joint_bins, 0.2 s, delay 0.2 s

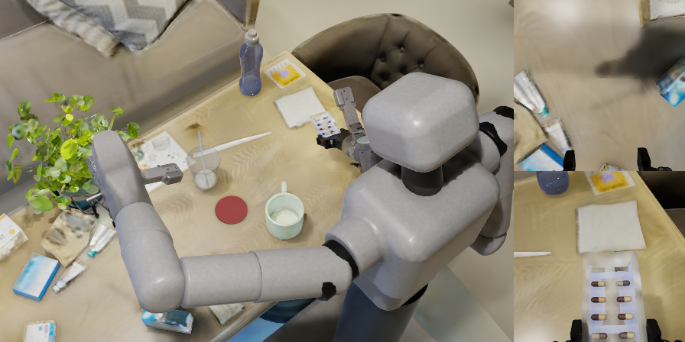R joints -18 -1 -28 -129 31 47 -67, 373 -175 151, 72 -27 -64, -35 -94 0, 58. L joints -123 60 134 -82 -15 10 -80, 437 427 225, 1 8 -100, -99 10 0, 58. Camera -311 648 1521, 44 -36 -83, -64 -77 0

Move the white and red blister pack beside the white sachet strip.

147 127 113 149 131 125 149 59 128 128 128 128 128 128 128 208
